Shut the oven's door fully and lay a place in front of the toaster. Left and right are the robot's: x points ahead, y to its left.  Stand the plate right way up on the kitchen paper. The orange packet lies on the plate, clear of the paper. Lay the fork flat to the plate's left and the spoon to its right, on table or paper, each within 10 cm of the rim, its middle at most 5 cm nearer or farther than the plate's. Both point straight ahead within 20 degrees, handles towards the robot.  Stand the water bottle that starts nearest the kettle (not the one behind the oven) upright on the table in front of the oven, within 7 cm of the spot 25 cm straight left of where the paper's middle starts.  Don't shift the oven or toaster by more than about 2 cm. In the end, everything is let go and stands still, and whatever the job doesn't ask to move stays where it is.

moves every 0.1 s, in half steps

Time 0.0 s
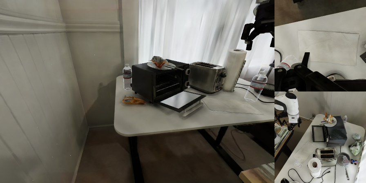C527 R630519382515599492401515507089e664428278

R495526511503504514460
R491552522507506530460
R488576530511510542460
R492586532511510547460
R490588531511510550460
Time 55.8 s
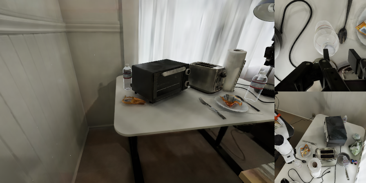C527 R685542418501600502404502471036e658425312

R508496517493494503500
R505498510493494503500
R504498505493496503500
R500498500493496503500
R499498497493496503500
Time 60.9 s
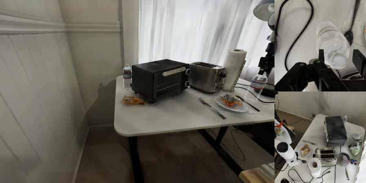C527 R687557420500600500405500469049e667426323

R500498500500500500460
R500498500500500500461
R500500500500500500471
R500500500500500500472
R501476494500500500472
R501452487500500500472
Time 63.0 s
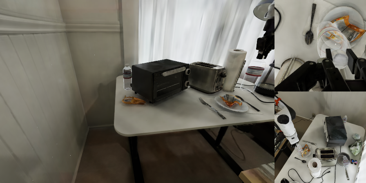C527 R656531404501600500405501468029e645427291

R427484492
R423484492
R418484491
R408484489
R426484494
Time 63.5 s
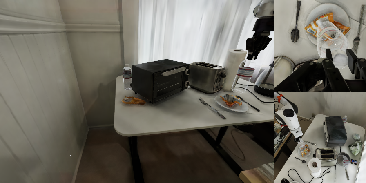C527 R641531402501600500405501468029e643428288

R422482493
R417480493
R404480492
R421480498
R416478499e500500504
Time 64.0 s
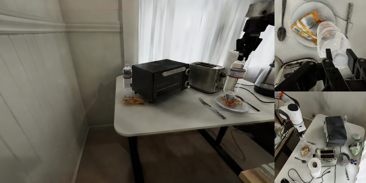C527 R628532399502600500405502468029e642429285

R411476499
R398478497
R415480501
R407482501497500505490
R403484501496502507490
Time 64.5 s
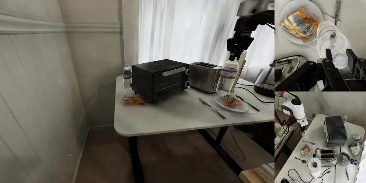C527 R616531396503600502405504468029e642429284

R390484499496502507490
R409484502495502508490
R405490502495500508490
R399494503495500508490
R387500500495500508490
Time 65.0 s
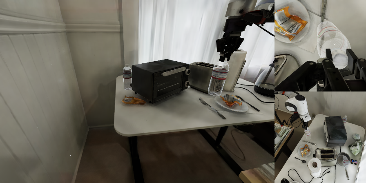C527 R604532394503600502405503468029e641429286

R407498506496502507490
R410512512497502508490
R416528518499502506490
R412542520499500506490
R419556520497500508490
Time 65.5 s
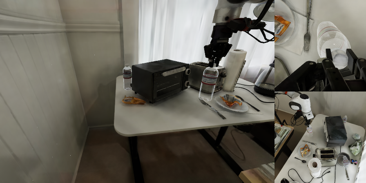C527 R590539391504600501405504469029e641428293

R426560520497500508490
R437554522498500511490e537488622
R446542523498500511490e540490613
R454534521497502512490
R460530520497502512490
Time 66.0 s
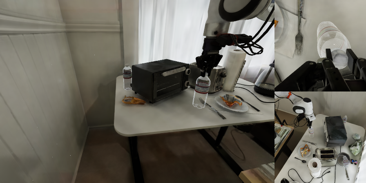C527 R584550391504600501405504468029e644426307

R467524519498502511490
R468518518498502511490
R469512516498502511490
R469508516498500511490
R469506516501500510490
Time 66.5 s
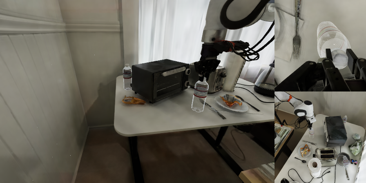C527 R584556391504600500405504468029e649427317

R469506516501502510490
R469502516501502510490
R469500511498502511490
R471500508498502511490
R473500505498502511490
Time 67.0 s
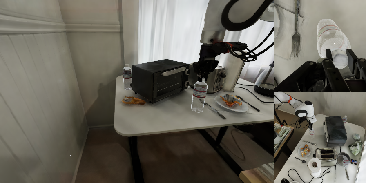C527 R583556393504600501405504468029e651427321

R475500506498502511490
R476500504498502511490
R476500504498500511490
R477500502496500510490
R477500502496500510490
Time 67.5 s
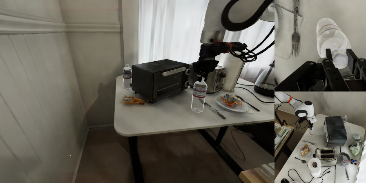C527 R583556393504600501405504469029e651427321

R477500502496500510490
R477500502496500510490
R478500501496500510540
R478500501497500508540
R478500501497500508540
R480498502497500508540
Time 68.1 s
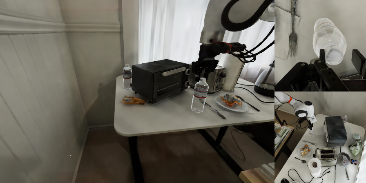C527 R582557393502600500405502468051e652427322

R486480503499500506540
R492460505500500504533
R497434501500500500524
R507412500505498496515e425496356
R523398474506496490505
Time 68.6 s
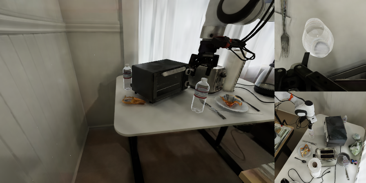C527 R579553393495600496404494471089e649427318

R532390449509494489500
R527410453511494490500
R523432467511496493500
R522460480509496494500
R523478486503496495500
